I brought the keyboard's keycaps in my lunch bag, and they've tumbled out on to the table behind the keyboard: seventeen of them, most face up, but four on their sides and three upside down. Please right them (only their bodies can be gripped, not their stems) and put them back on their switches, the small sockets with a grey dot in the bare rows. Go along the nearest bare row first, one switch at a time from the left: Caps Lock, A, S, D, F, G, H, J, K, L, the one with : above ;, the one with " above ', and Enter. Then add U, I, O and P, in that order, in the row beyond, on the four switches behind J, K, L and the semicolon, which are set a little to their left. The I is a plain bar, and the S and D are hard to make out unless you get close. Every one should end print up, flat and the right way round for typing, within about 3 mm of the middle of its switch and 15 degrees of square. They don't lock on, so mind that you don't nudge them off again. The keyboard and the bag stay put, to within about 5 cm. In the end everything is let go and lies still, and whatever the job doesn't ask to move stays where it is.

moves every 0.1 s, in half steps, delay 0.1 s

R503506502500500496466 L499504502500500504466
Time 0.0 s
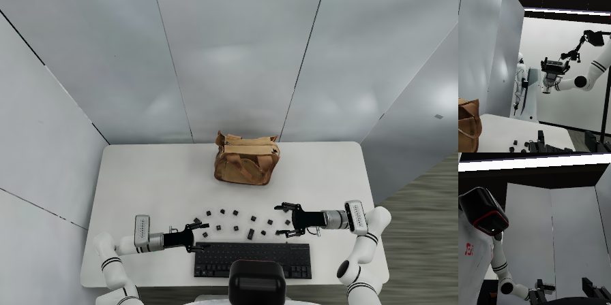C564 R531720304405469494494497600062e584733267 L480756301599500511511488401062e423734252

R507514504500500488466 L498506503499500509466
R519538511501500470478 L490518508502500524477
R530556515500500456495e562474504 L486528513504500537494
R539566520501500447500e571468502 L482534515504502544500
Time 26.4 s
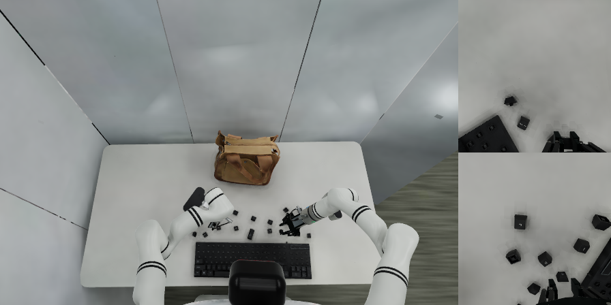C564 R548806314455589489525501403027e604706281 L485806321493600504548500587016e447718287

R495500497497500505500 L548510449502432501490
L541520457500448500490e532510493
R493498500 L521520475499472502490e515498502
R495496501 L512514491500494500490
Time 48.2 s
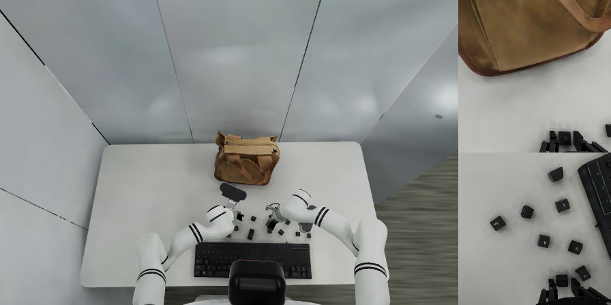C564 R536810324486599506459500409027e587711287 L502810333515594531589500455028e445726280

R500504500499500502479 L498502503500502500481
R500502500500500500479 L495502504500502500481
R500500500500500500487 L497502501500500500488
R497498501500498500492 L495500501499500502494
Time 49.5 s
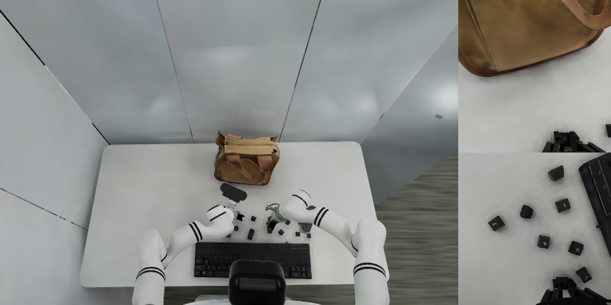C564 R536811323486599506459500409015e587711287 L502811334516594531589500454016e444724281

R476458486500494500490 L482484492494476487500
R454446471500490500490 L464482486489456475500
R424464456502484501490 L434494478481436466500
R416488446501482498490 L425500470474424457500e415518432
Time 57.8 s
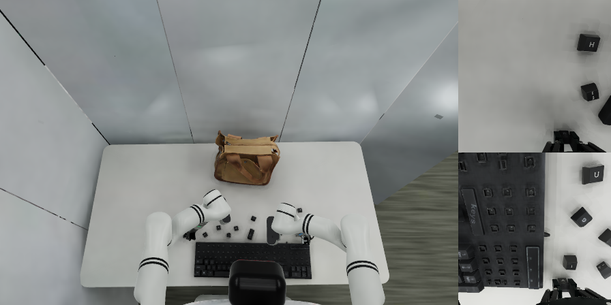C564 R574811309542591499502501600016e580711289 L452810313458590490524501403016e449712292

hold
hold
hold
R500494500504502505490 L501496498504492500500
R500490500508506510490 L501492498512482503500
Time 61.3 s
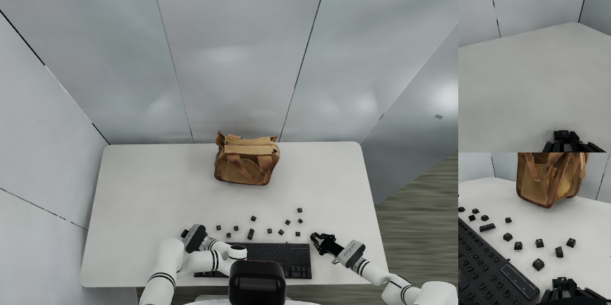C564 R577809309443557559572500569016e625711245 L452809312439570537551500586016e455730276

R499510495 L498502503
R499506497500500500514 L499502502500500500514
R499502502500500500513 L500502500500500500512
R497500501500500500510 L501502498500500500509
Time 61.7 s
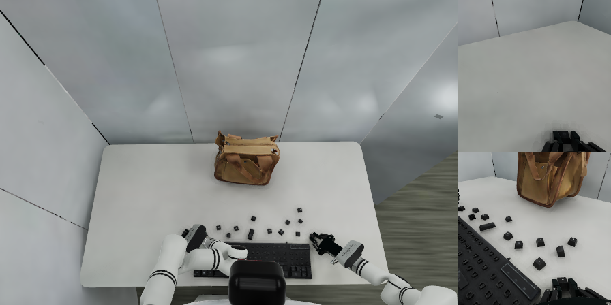C564 R577811309443557559572500569022e624713243 L452810312439570537552500586022e455728279

Re500504488
Re500504488
R500502496
hold
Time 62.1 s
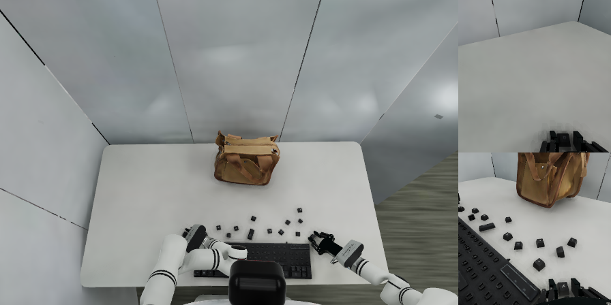C564 R577811309443557559572500569027e624713242 L452810312439570537552500586027e456728279

R501498503
R499498502
hold
hold
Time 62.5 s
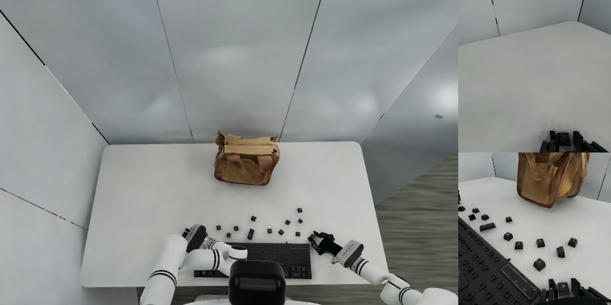C564 R577811309443557559572500569027e624713242 L452810312439570537552500586027e456728279

hold
hold
R498488503503496490500 L500494500496500495500
R497476505505494480500 L500488500494500490500
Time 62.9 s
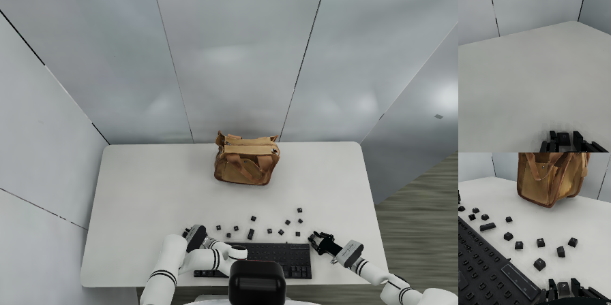C564 R576810309443558559572499570027e624712241 L452810312440571537552500585027e454727279

R498464515511480449500 L491478504489498480500
R499460518514468420500 L489474503480498467500
R495474520510460408500 L484482507477496461500
R501502514505454401500 L484494504477496461500
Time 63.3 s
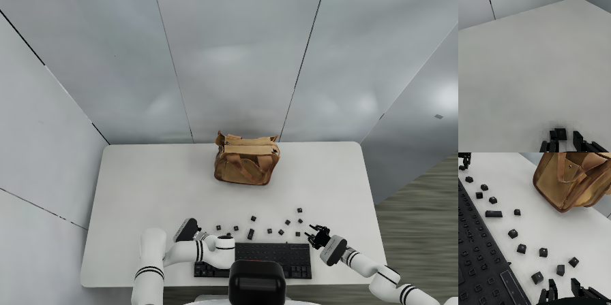C564 R573802313459572556551467579027e628705239 L453807312455585528553500585027e441722282

R489502526503444400500 L486498504476496458500
R478494538499440402500e434554640 L489498503476496458500
R475492539492438407500e400544664 L486500504477496461500
R463496527481440414500 L490504501477496461500e440464479
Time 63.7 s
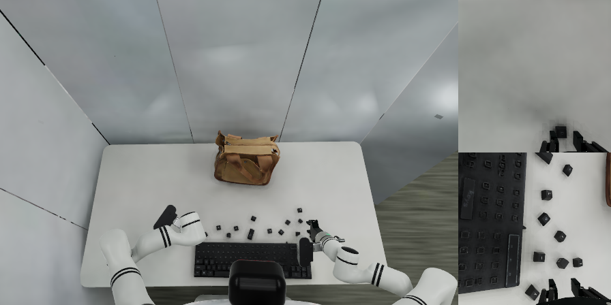C564 R573804317498588547486454587027e618711257 L453807312483598510553500585027e422714280

R466502531475440420500 L492504502486494473500
R461510531472442426500 L493502505492494486500
R468512519480460451500 L500500500497498494500
R470510508488478477500 L496498502
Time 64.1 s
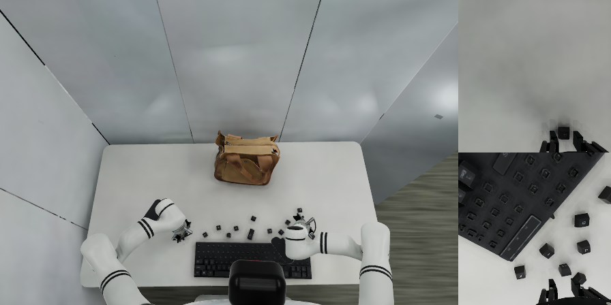C564 R569805323532588536436492576027e592713284 L452808312500600500551500586027e415710278

R492508502493492489500
R495502501e493510496 L495498504
Re501508494 L497498505
hold
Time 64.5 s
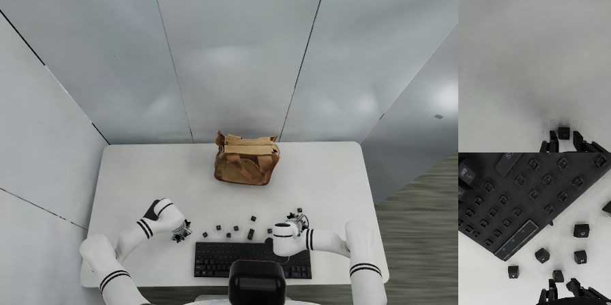C564 R566806324536587535431500572027e584714286 L452808311500600500551500586027e414710277

hold
hold
hold
hold
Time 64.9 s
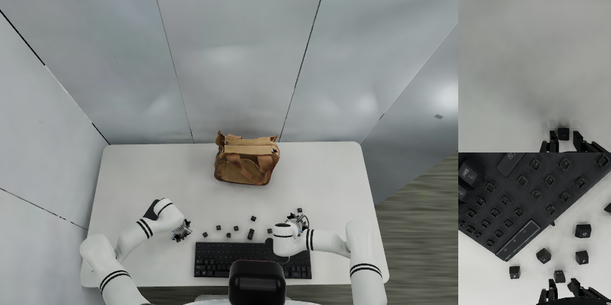C564 R567807324536587534431500572027e584714286 L452808312500600500551500586027e414710277

L502504501
L503508502500502500500
L504512500
L505512499
L504510498
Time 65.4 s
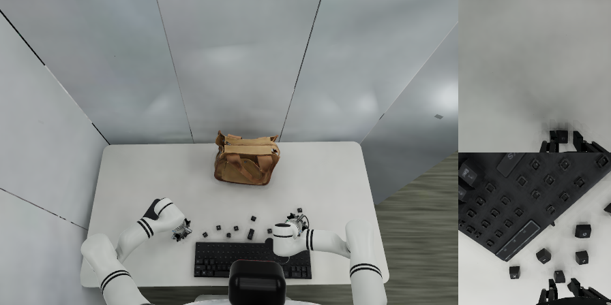C564 R567807324536587534431500572027e584714286 L451809313500600500551500586027e415711277

L502510497
L503508495500502500478
L503504495500500500478
L505502496498500499487
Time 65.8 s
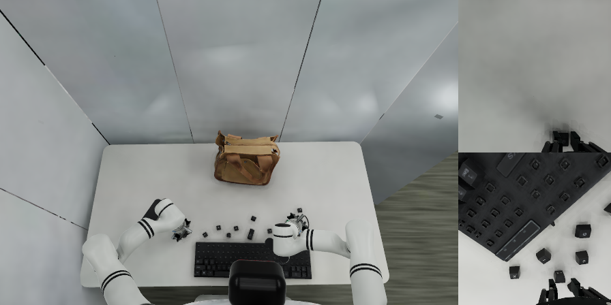C564 R567807324536587534431500572027e584714286 L451810313500600501552499586016e415711277

L502502497498500499493
L505502496498500499493
L505502496500500500493
L504502498
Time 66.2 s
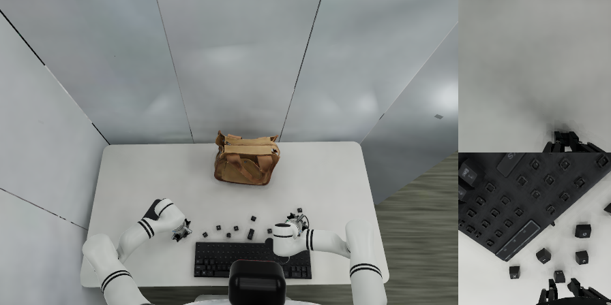C564 R567807324536587534431500572027e584714286 L451810313500600500552500586014e415711277

hold
hold
hold
L507490492500496500490
L514478485500492500490
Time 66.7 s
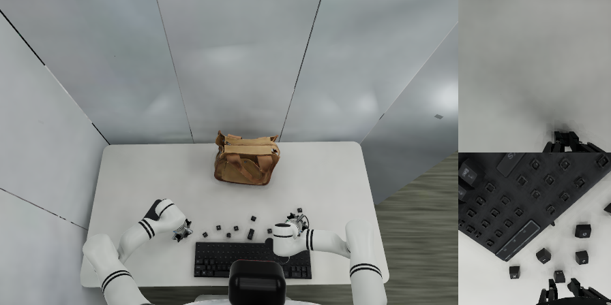C564 R567807324536587534431500572027e584714286 L452810312500600500551500586014e415711277

L539460465500482500490
L554450451499470502490
L573468438500468500490
L579488437502468501490
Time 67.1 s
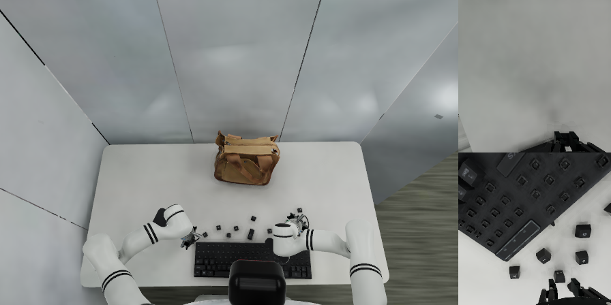C564 R567807324536587534431500572027e584714286 L461803304500600500535500594014e417712278

L581498429500468500490
L582498432500468500490
L568502443500474500490
L557506454501480498490
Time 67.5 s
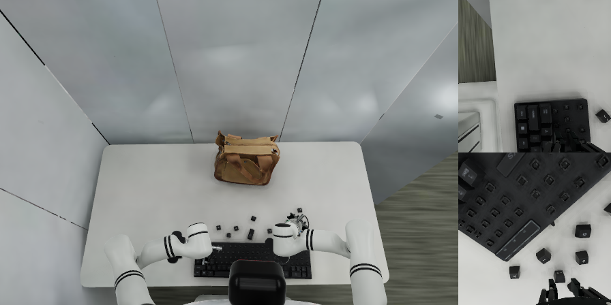C564 R567807324536587534431500572027e584714286 L477802290499600499509501600014e426720278

L530506476501488498490
L513504489
hold
hold
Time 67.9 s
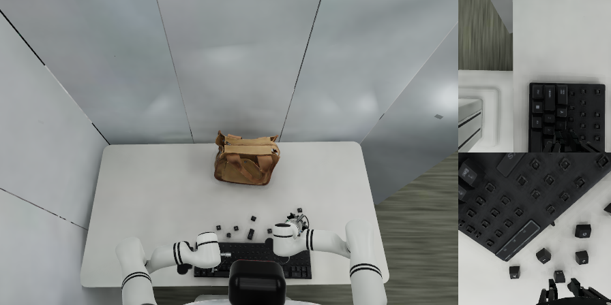C564 R567807324536587534431500572027e584714286 L483803285500600500502500600014e431724276

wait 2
R500506500 L502504501
R502512501 L503508502
R503518499 L503510502
R505520499 L502512501
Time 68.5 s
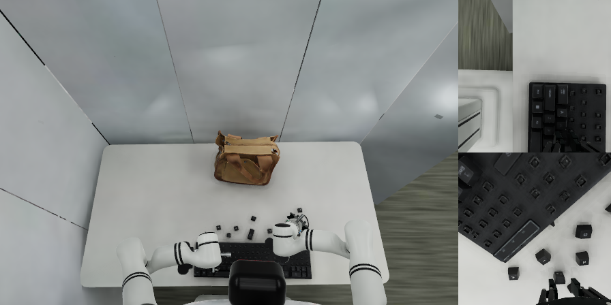C564 R567808324536586535431500572027e584715286 L483804286500600500502500600014e431725276

R503518499 L501510498
R502514501 L501508498
R501508498499500502482 L501504498500500500505
R499504497500500500482e505510491
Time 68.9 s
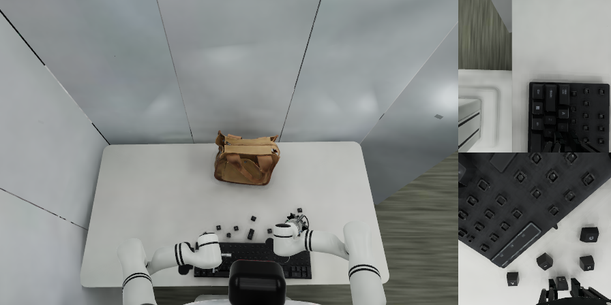C564 R567811324536587535431500572024e583716285 L483806285500600500502500600014e431725276

R501502498500500500488e504508493
R500502496499500502494
R499500497499500502494
R501500498500502500494
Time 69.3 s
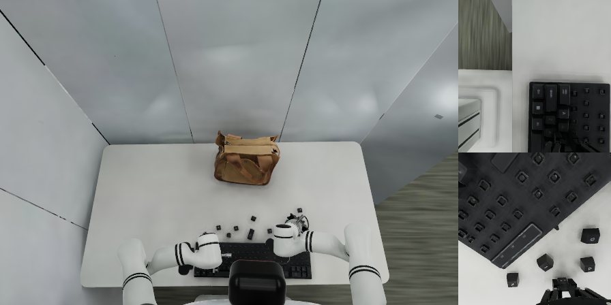C564 R567811324536587535430500572016e584717284 L483806285500600500502500600014e431725276

hold
hold
hold
hold
R500496500502506508490 L500500500500500500514
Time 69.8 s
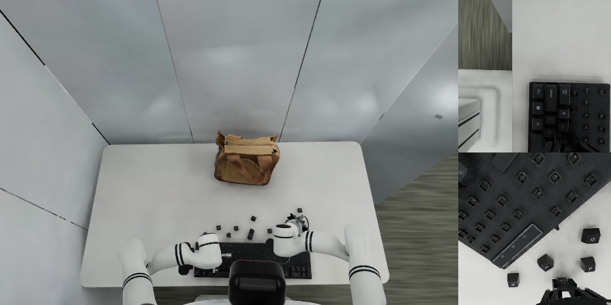C564 R567811324536587535431500572016e585717284 L483806285500600500502500600014e431725276

R500490500505512515490 L500500500500500500505
R504484500517532538490 L500494500
R503480499526550559490 L500488500
R517488498522560569490 L509482512500514500500
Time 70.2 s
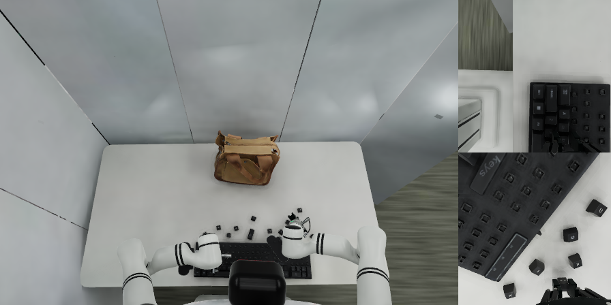C564 R565809324522590537446479582016e594717279 L483806285500600500502500600020e432725276

R517498498518562573490 L516478521503526499500
R516502496511562576490 L536484549505556499506
R511504493505562579490 L554494566507584500506
R510502492496562581490e547502384 L566496581510592499505
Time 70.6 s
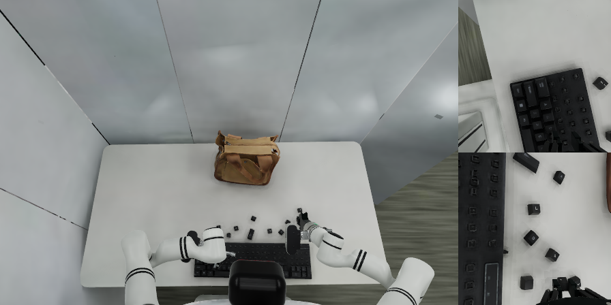C564 R565807324490589545506456589016e614718259 L488803291500600501534499594022e436721282

R509502493493560584490e533492408 L571498576510596499500
R502504492488552576490 L575498578511598502500
R510502499491530543490 L545496545506554501500
R505498503493518528490 L548496544507554500500
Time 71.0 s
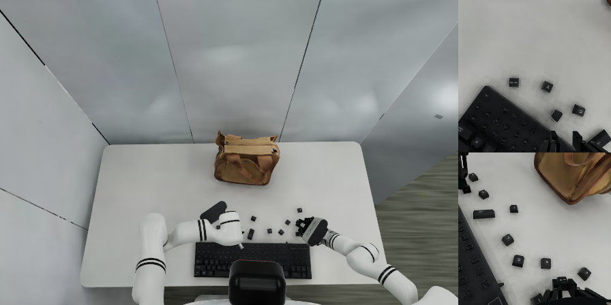C564 R566809322461579548558480579016e622716243 L501803307502600507585494553025e447712291

R499494509496522535490 L528500531504542500500
R514498513493526531490e479544448 L547496546506554501500
R501504498490522529490e470552448 L559500562508586507500
R487512483493508517490 L575506574511592504500
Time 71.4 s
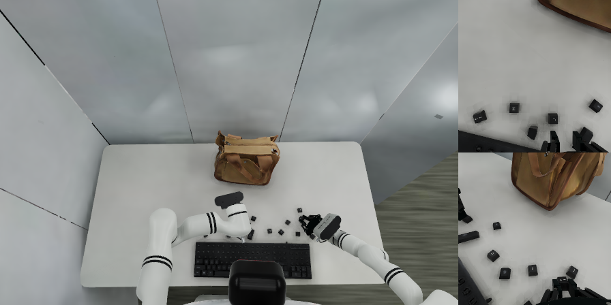C564 R568807325453572552571495571016e622716241 L508803316503599510599496512025e455709293

R491504495499502506490 L570520566511586504500
L552522542508558502500
L535518520504530500500
L516510505502512501500
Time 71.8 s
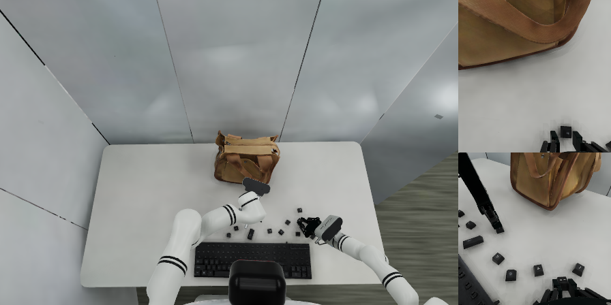C564 R566808323451570552572500569016e619720238 L519807328506599514592500460025e470706293

L509500501
L504498500
hold
hold
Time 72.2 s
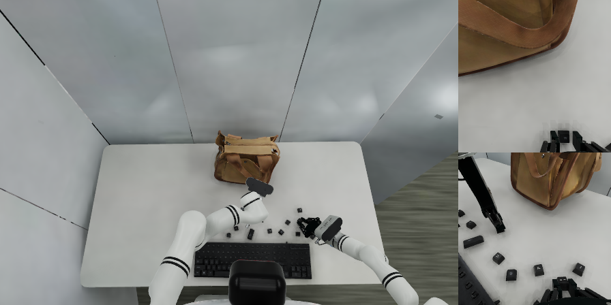C564 R566808323451570551572500569016e619720238 L520808328506599515590501457025e472707292

hold
R501504498 L503504499
R501506498 L503508499
R498508499 L504510498
R496508502 L503512499
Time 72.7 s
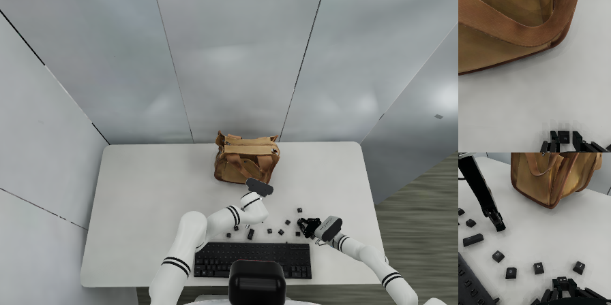C564 R567809323451570551572500569016e619720238 L520809328506599514590501457025e473707291

R496506502 L502510501
R495504504 L503506499
R495500504500500500514 L503504499500500500480
R496500502500500500513 L502502501500500500480
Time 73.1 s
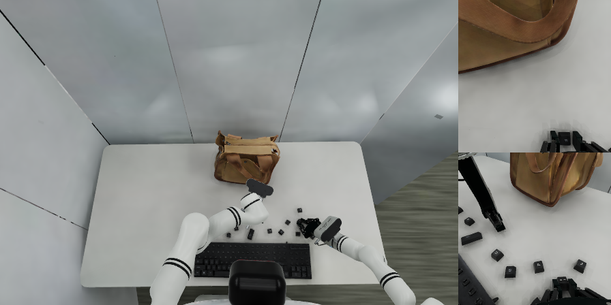C564 R566811323451571551573500569017e618722238 L520810328506599514590501457021e474708290

R497498501500498500510 L502500501501500498489
L503500499499500497491e500492504
L498500503500500500492e501490505
L496498507502500501492
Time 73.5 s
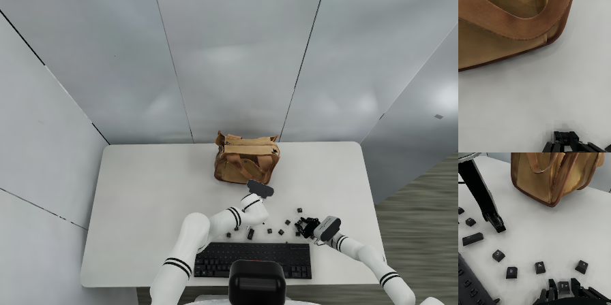C564 R566811323451571551572501569027e618722238 L521811327507599514590500457015e474708290

hold
hold
L496500502
hold
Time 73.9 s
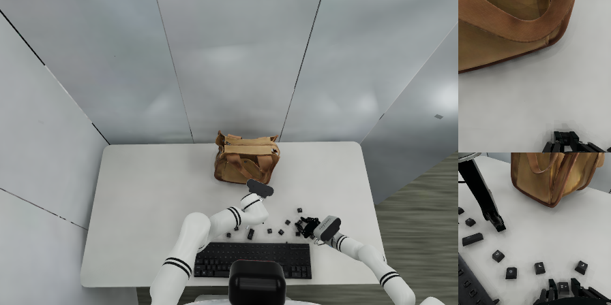C564 R566811323451571551572500569027e618721239 L521811328507599514590500457015e474707291

hold
hold
hold
R500494500 L495488493497490501490
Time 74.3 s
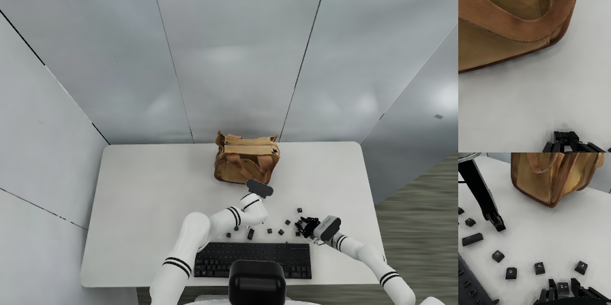C564 R566811323451571551572500569027e618721239 L521811328507599515590500457015e473707291

R502486501 L489476487496480500490
R497478498502492489500 L468460463496448500490
R493474496504486481500 L445450443493420500490
R489482496506470466500 L431468432492408502490
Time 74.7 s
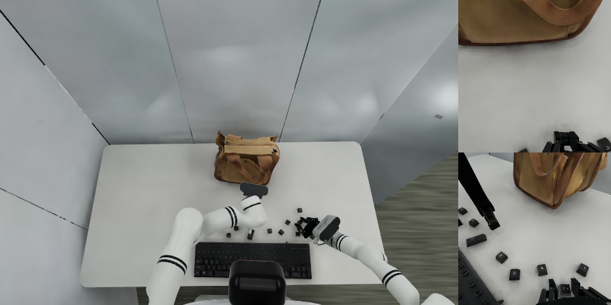C564 R565808322452572549570498571027e621717241 L518804321504599512599497486015e468705294

R494494499507472469500 L454490468496446502490
R483490502512454456500 L459500460496446502490
R475500488505442445500 L448498439496414502490
R464500486503432439500 L435502420495404504490
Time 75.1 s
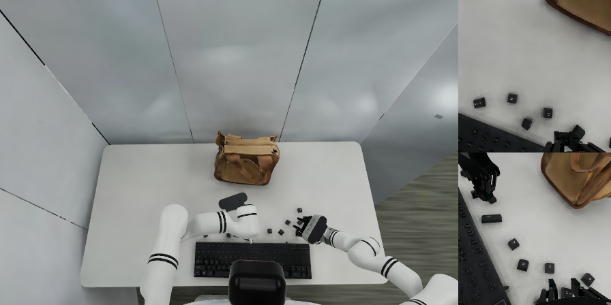C564 R562806321462583541546479586027e623710253 L508802310498600509592499540015e459705295

R464500486498428443500e454492598 L435502425500402507490
R461500484495426446500e437486607 L435502425500402507490
R460500486491424453500 L441504426502408508490
R458498485487422455500 L445508428504410509490
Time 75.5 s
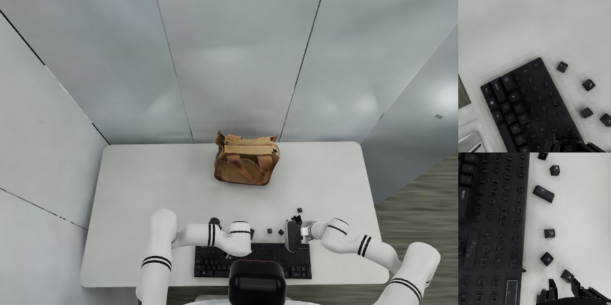C564 R555807317482596523486474596027e612708272 L494802294489599503540501592015e452711293

R461500487484426460500 L465508449503442506490
R456502484480428467500 L480506470501472503490e491510492
R470504487484452479500 L493502489500488500490e496498502
R478504490490474489500e451508516 L498500496
